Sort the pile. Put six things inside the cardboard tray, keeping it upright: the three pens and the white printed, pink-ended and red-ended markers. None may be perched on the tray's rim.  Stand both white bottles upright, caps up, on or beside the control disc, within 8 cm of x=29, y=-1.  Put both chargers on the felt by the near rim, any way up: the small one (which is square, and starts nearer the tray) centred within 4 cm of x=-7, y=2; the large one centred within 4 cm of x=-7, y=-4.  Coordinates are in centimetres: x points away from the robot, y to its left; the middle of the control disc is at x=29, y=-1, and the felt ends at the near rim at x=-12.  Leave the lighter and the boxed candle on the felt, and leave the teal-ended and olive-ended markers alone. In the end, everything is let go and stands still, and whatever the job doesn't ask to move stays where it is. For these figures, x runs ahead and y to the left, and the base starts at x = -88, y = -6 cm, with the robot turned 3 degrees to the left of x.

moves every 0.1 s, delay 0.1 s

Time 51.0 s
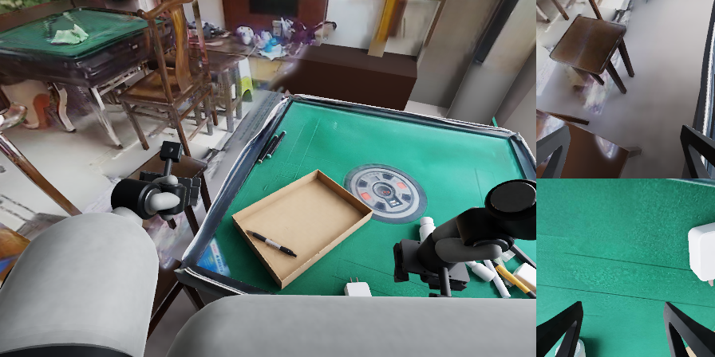C546 R578632305500600500404501527064e613515261 L442624369489565575598519497089e432592255

R536495504500511500505
R536495503500511501505
R536495504500511501500
R536496503500511500500
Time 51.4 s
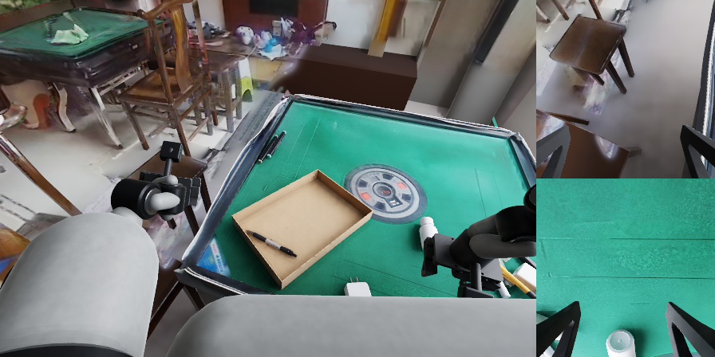C546 R593631307501600501408500540068e614514257 L442624369489565575598519497089e432592255

R535496503500511500500
R534497502499511501500
R535497502499511501500
R535497502500511501500
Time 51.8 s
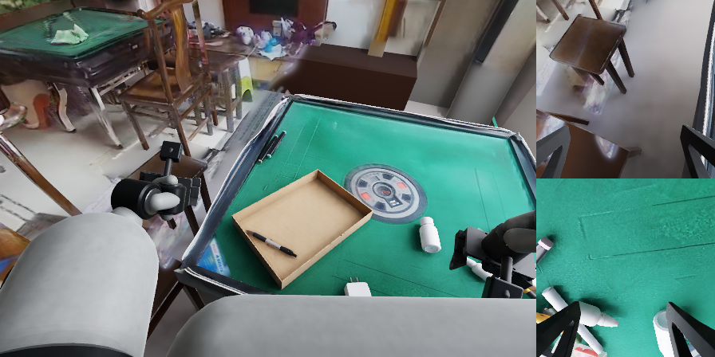C546 R608630308501600501415501553068e615513254 L442624369489565575598519497089e432592255

R533497501500511501500
R534497501499511501506
R534497502499511501506
R533497503500511501500
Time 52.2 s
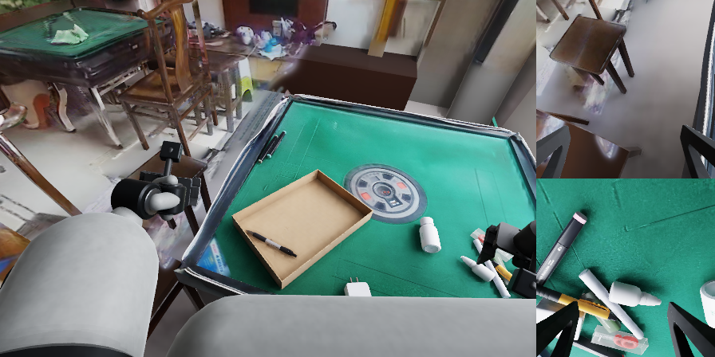C546 R623629309502600501424501565073e615514255 L442624369489565575598519497089e432592255

R532498502500510501500
R533498502499510502500
R531498503499510502500
R515499502500506501500e503506501
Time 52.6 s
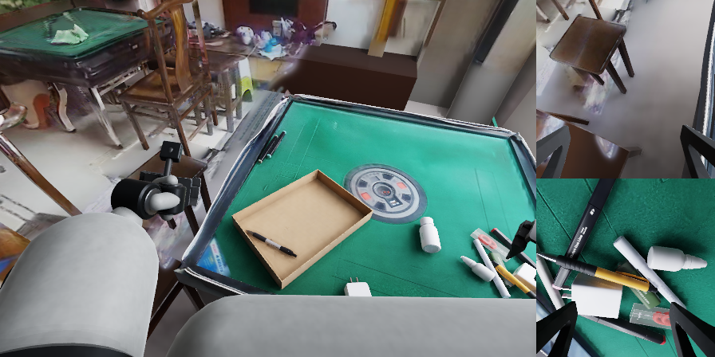C546 R638628309502600500434501575073e616516256 L442624369489565575598519497089e432592255

R510501501500505501500e503506501
R512503499499505501500
R519502497498506500500
R513501500499505501500
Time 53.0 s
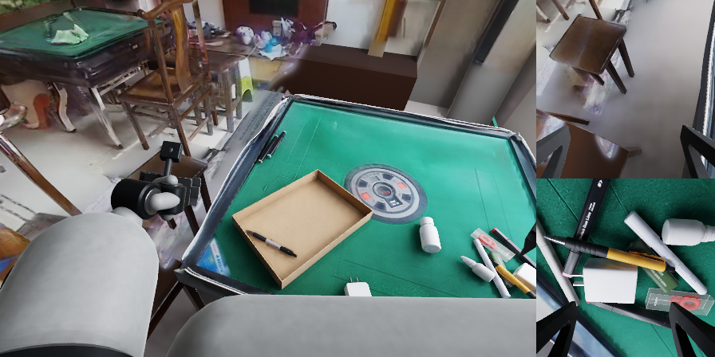C546 R645628309502600500440501580073e616519258 L442624369489565575598519497089e432592255

R504504504500503502505
R500507502500501502505
R498508500
R499506501
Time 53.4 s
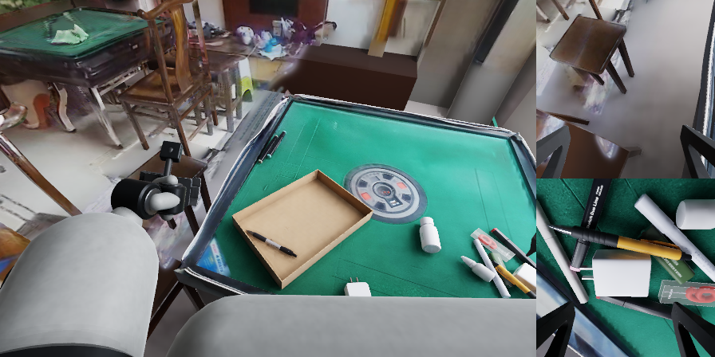C546 R647631310501600501442500582077e617521260 L442624369489565575598519497089e432592255

R501506501500501501500
R501506501
R499505501
R498502501
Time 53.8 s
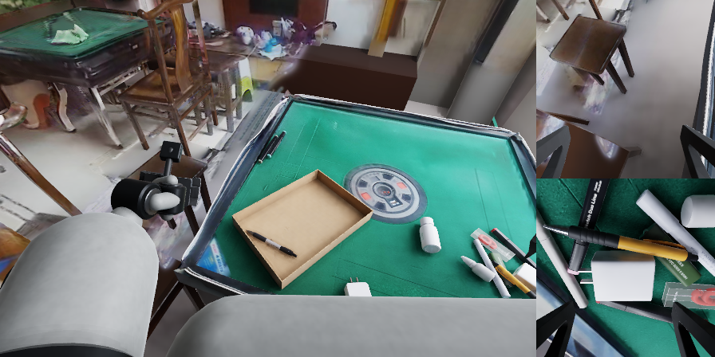C546 R648633310500600501443500582077e617523261 L442624369489565575598519497089e432592255

R498500501
R498499501
R498499501
R498499501
R498499501
hold
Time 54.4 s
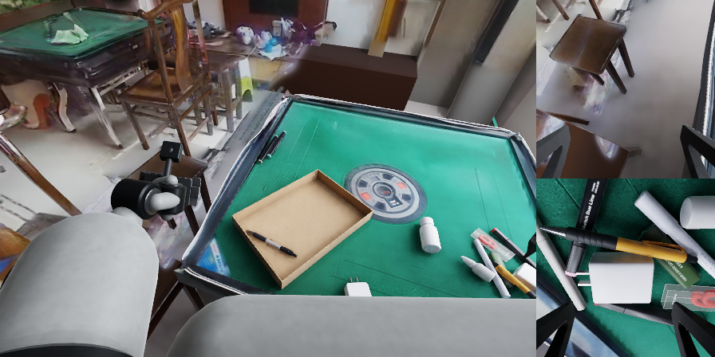C546 R648633310500600501443499582077e617524262 L442624369489565575598519497089e432592255

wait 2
R499510498500500500496
R499522496
R499525495
R500520498
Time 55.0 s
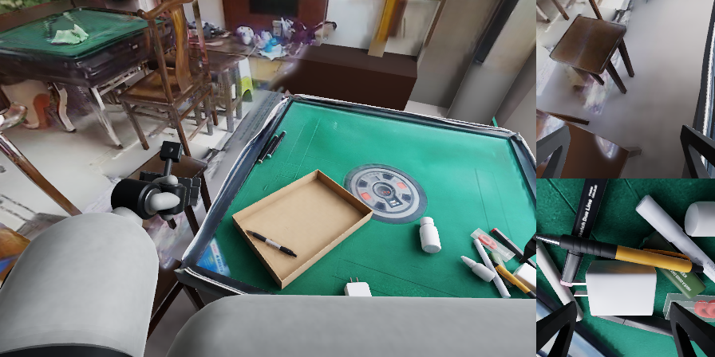C546 R647640308499600500443500582074e616527263 L442624369489565575598519497089e432592255

R502510502
R502504502
R501501501500500499460
R502501501500500499460
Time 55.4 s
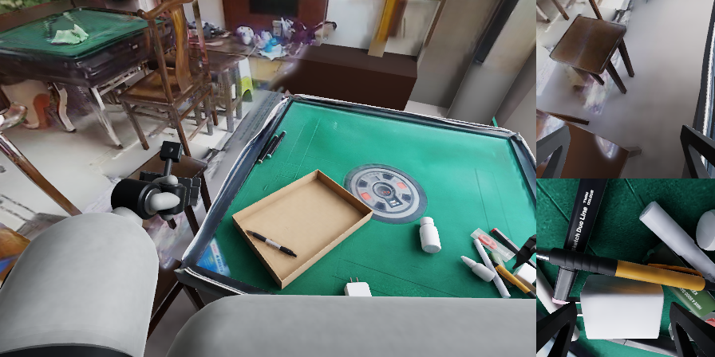C546 R647642309499600500443499582060e616530265 L442624369489565575598519497089e432592255

R502500501500500499460
R502500500500500499460
R502500500500500500460
R501500500500500500460
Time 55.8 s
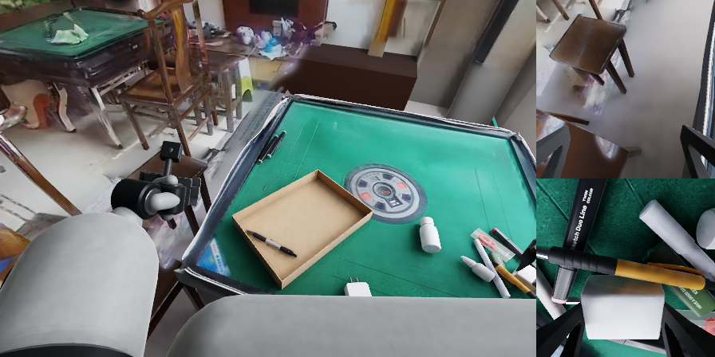C546 R647642309499600500443499582059e616530265 L442624369489565575598519497089e432592255

R501494500
R500488499
R499478500
R501470501
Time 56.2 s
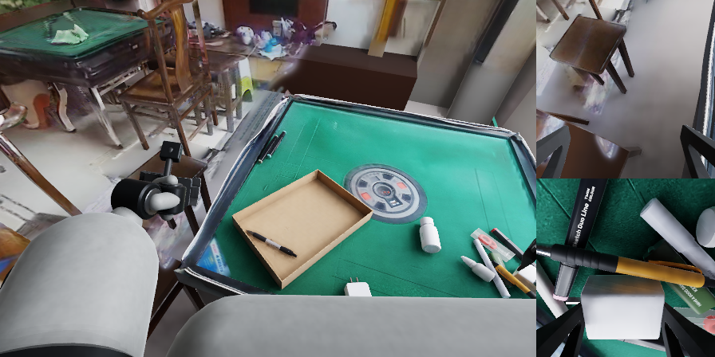C546 R647640309500600500442500582059e616528264 L442624369489565575598519497089e432592255

R501470502
R501475501
R498486499
R498494499
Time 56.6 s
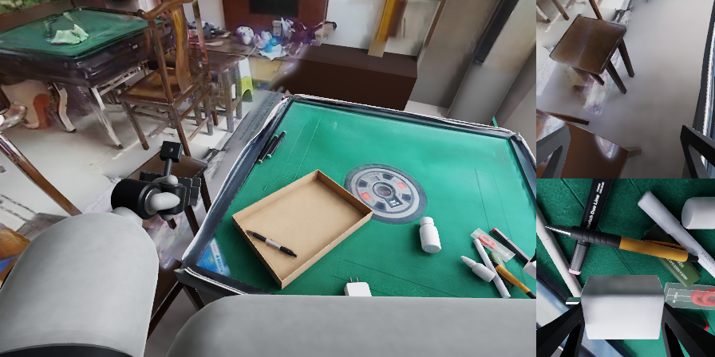C546 R648631309500600501442500582059e617523261 L442624369489565575598519497089e432592255

R498497500
R497498500
R498498499
R498498500
R498498500
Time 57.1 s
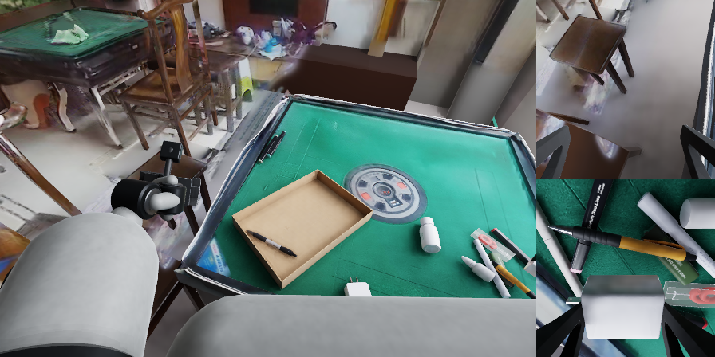C546 R648631309500600501443499582059e617522260 L442624369489565575598519497089e432592255

R499498500
hold
hold
hold
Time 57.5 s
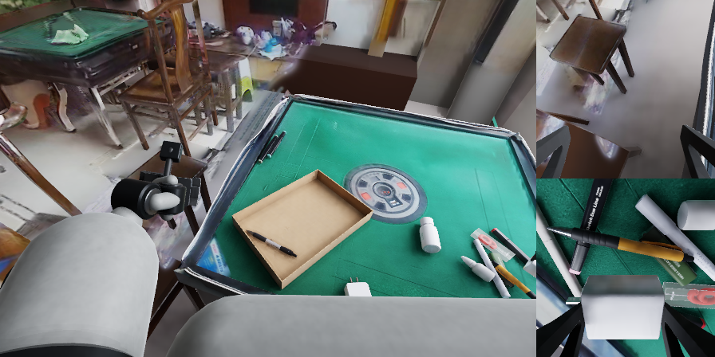C546 R648631309499600500443499582059e617521259 L442624369489565575598519497089e432592255

hold
R485499497500502500490
R470499495500503500490
R468499497501503500490
R472496499501504499490
R471496497501505498490
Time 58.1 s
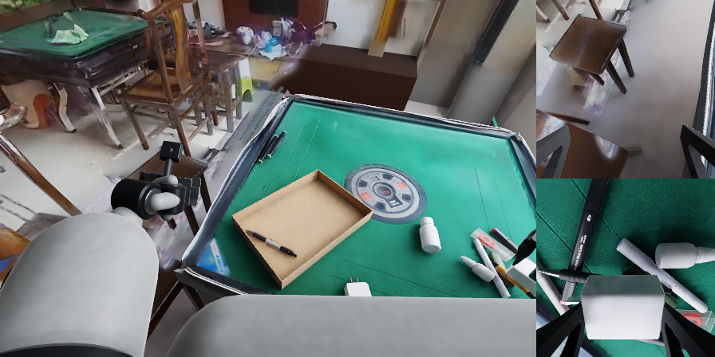C546 R635631307499600500446500584059e616517255 L442624369489565575598519497089e432592255

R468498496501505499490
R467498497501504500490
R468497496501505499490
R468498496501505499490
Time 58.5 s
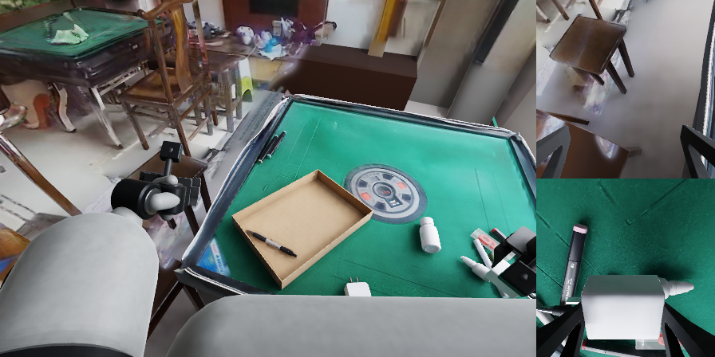C546 R621631305499600500451500587058e616514251 L442624369489565575598519497089e432592255

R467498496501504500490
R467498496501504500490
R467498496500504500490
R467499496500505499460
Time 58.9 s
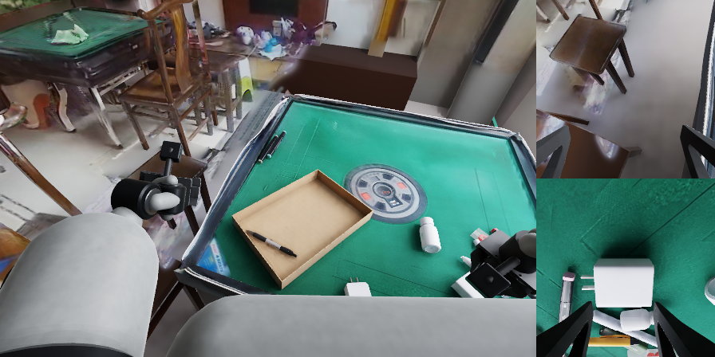C546 R606631303499600500456500590027e615512248 L442624369489565575598519497089e432592255

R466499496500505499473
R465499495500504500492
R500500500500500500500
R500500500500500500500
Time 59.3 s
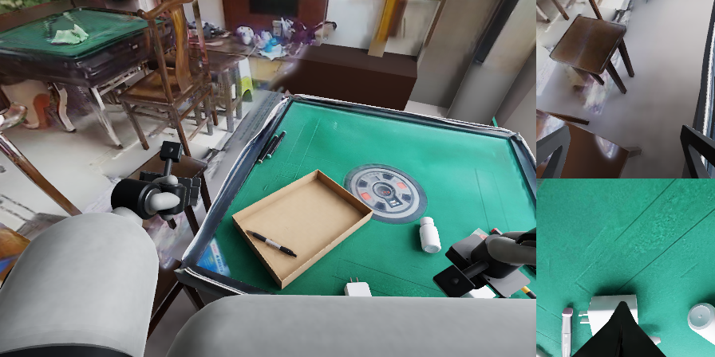C546 R594631301498600499460500591000e615512248 L442624369489565575598519497089e432592255

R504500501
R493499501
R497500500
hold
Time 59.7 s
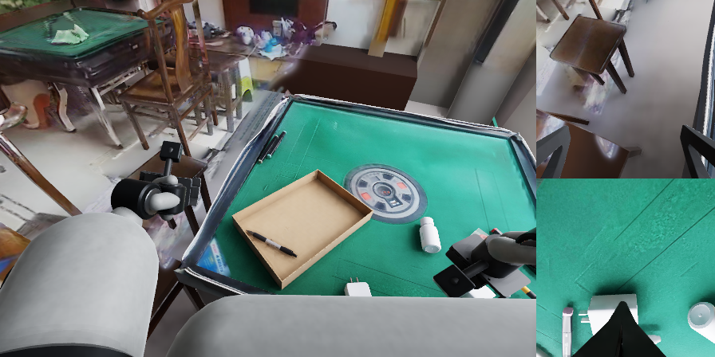C546 R596630302500600500462500592000e615512248 L442624369489565575598519497089e432592255

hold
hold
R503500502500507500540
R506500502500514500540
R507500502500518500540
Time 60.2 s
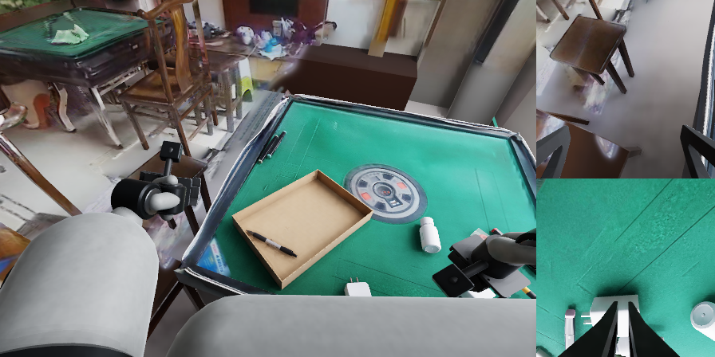C546 R597631301500600499470501595029e615512248 L442624369489565575598519497089e432592255

R506500503501519500540
R506499503501520500530
R507499502501520500517
R507499502501519500500
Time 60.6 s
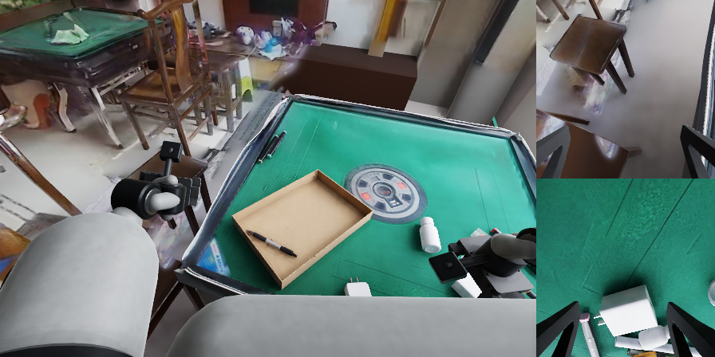C546 R600631302500600499497501600072e616513248 L442624369489565575598519497089e432592255

R506500502501519500500
R506500502500519500500
R506500502500519500500
R507500503501520500500
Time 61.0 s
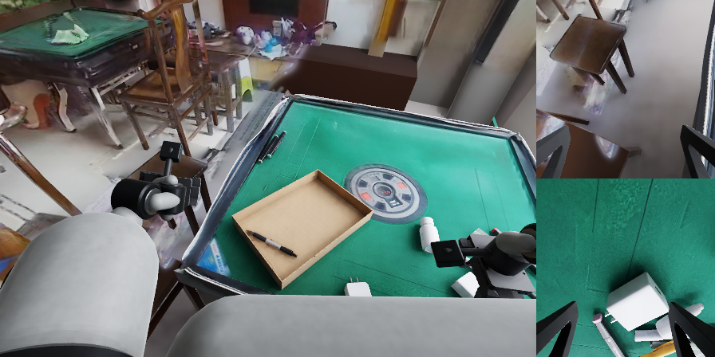C546 R602631303499600499524501597072e616513249 L442624369489565575598519497089e432592255

R507500502501520500500
R508501502500519500500
R508501502500519500500
R510501502500520499500
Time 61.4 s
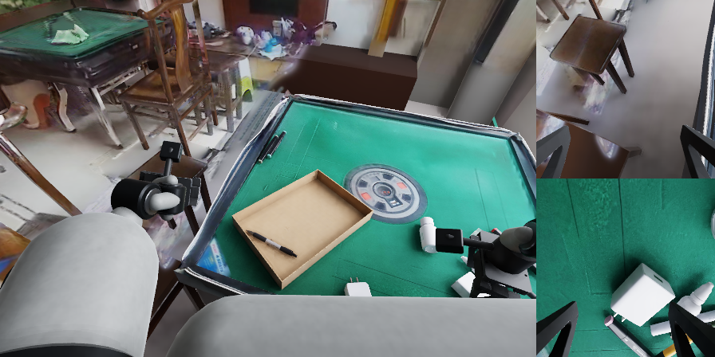C546 R604631304498600500549501587072e616514250 L442624369489565575598519497089e432592255

R509501501500520499500
R509502502500519499500
R509503502500519499500
R510503502500519499500
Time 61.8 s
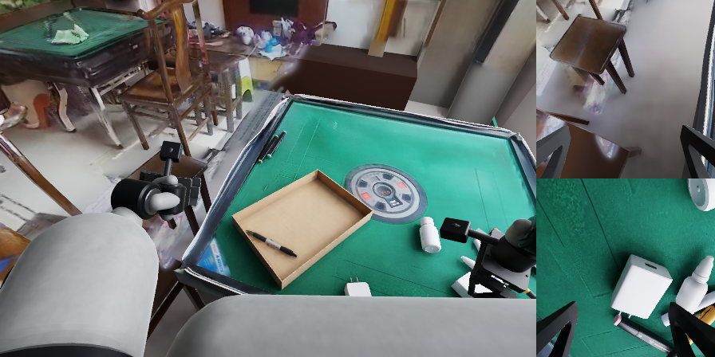C546 R607631304499600501571501570072e617516252 L442624369489565575598519497089e432592255

R509504501500519499500
R509506501500517499500
R507507500500513499500
R506507500500511499500
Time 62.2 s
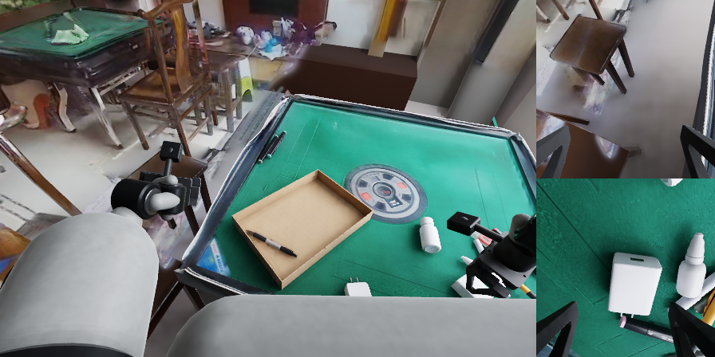C546 R609633305499600501585500552072e617518254 L442624369489565575598519497089e432592255

R505505500500508500500
R504505500500504500500
R503507500
R502507501
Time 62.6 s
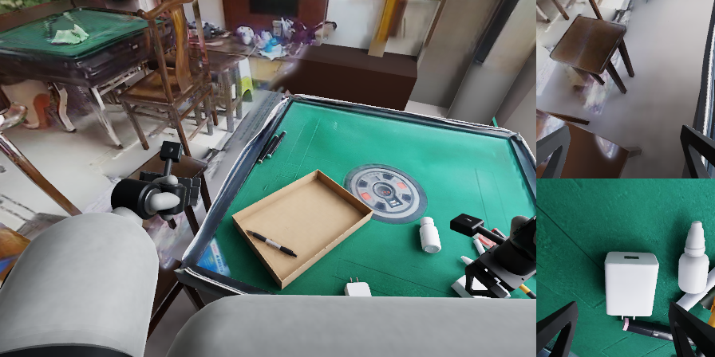C546 R611636304499600500588501547072e618520255 L442624369489565575598519497089e432592255

R501504502
R501500502
R502499502
R502499502
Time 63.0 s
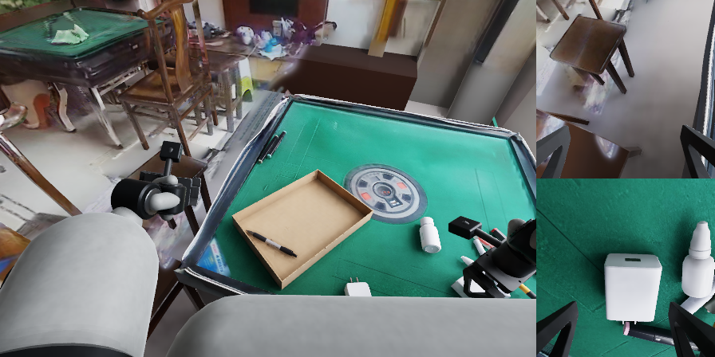C546 R610637304499600500589501547072e618521256 L442624369489565575598519497089e432592255

hold
hold
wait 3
R502511501499501499496
R505523502499502499500
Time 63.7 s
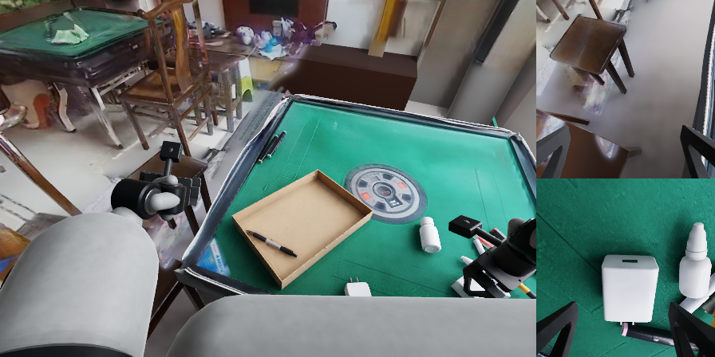C546 R612637305500600501589500545072e618522257 L442624369489565575598519497089e432592255

R501524500
R496519498
R497510500
R498506501
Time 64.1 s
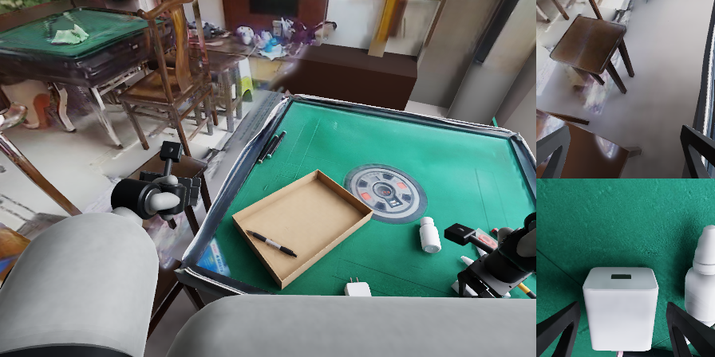C546 R612645305500600500590500544069e618527259 L442624369489565575598519497089e432592255

R499502500500500500460
R500500501500500500460
R500499501500500500460
R499499501500500500460
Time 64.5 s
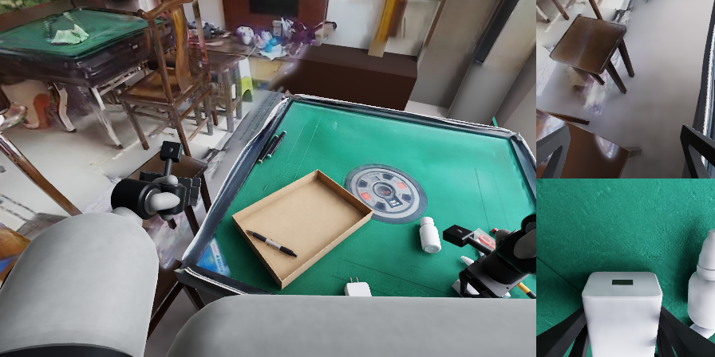C546 R612646305500600500590500544048e618528260 L442624369489565575598519497089e432592255

R499499501500499501460
R499499500500499500460
R499494500
R500489500
R499482500
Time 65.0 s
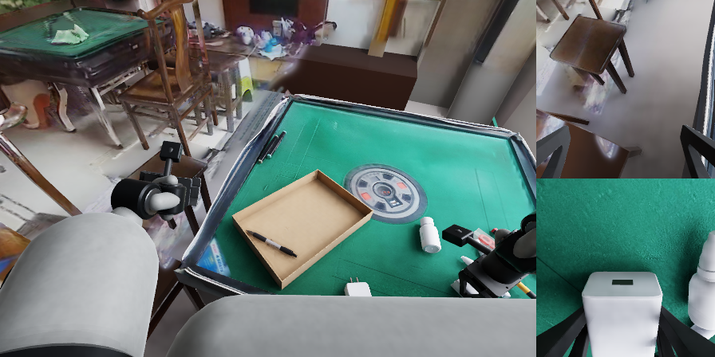C546 R612645305500600500590500544048e618527260 L442624369489565575598519497089e432592255

R501476500
R501471498
R500468498
R500479498
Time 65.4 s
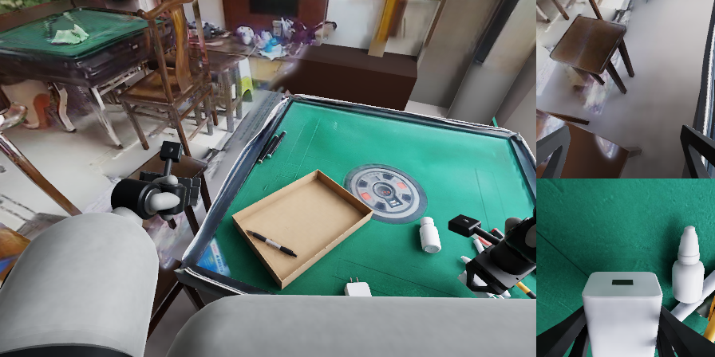C546 R612635306501600501589499545048e618521257 L442624369489565575598519497089e432592255

R500491498
R498499495
R497500495
R497500496
R497500496
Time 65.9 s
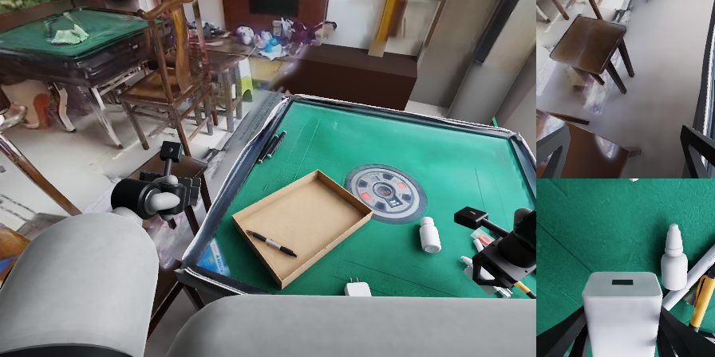C546 R612632307501600502589498545048e617519255 L442624369489565575598519497089e432592255

R498500497
R499500498
hold
hold
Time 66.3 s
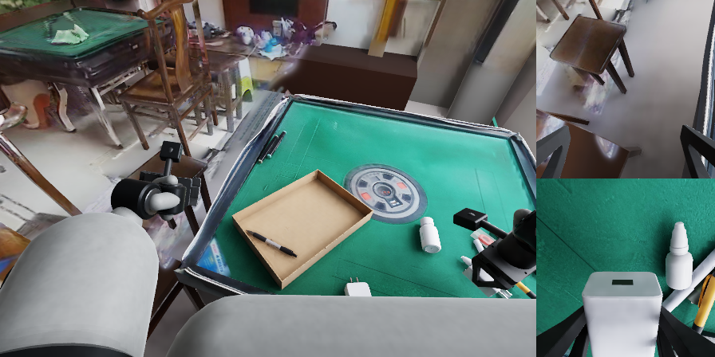C546 R612633306500600501589499545048e617519255 L442624369489565575598519497089e432592255

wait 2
R489499497500493501490
R477499495500486501490
R470499495500482500490
R470497499502481499490
R469497499502480500490
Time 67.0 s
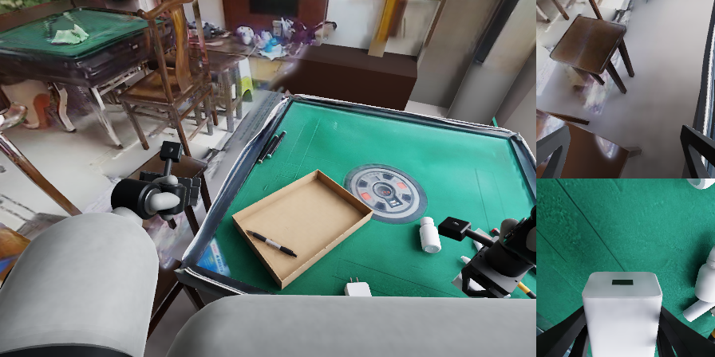C546 R602633302500600500578500563048e617519255 L442624369489565575598519497089e432592255

R468498497501479500490
R469498499501479500490
R468498499501480500490
R468498498501480500490
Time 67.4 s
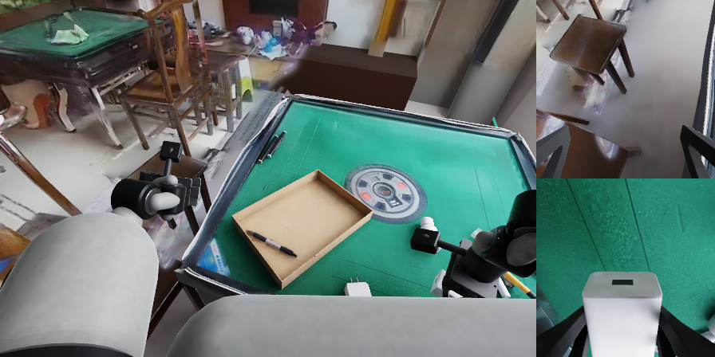C546 R589633300499600499558501582048e616519256 L442624369489565575598519497089e432592255

R468498498501480500490
R467498498502480500490
R467498499502479500490
R467502498501479500490
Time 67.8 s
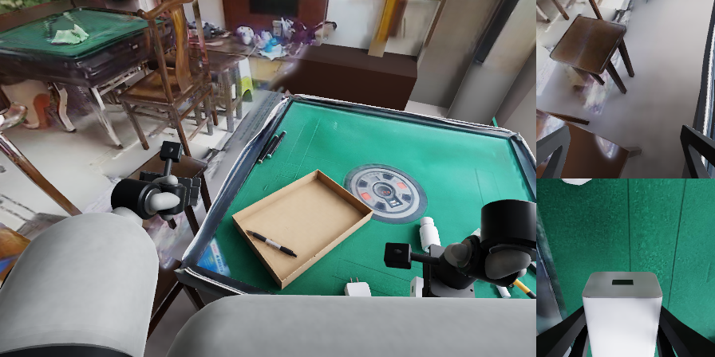C546 R576633297499600499534502594048e615521260 L442624369489565575598519497089e432592255

R469504500501481500490
R478503502502487501490
R487509503502493501490
R495514504502496500490
